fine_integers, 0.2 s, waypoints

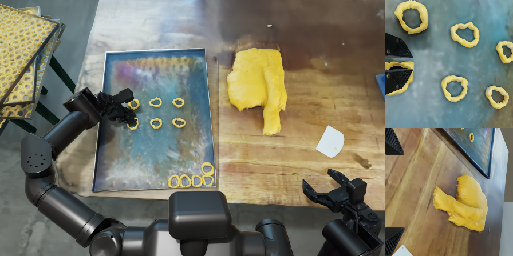R 268 -439 192, 74 33 -58, 40 -92 -1, 103. L 530 302 23, 13 -40 -91, -95 -32 0, 20. Camera 37 13 1165, 37 1 -93, 5 -100 1
26833,-43937,19158,-25783,-5311,-13262,10300,53034,30226,2273,23088,-16563,5096,1959

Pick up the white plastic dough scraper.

27558,-44669,18381,-26070,-4720,-13291,10300,52877,30120,3748,23081,-16549,5116,2410
